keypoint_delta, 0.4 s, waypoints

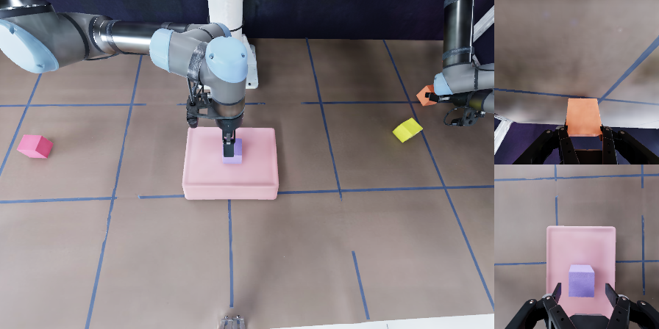R -23 619 358, -1 100 0, -2 0 100, 88. L 817 746 686, -16 67 73, -98 0 -22, 54. Camera 807, 4 91 42, 100 -5 0

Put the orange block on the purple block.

R500484499501500504502500495 L500493501541499508462500490
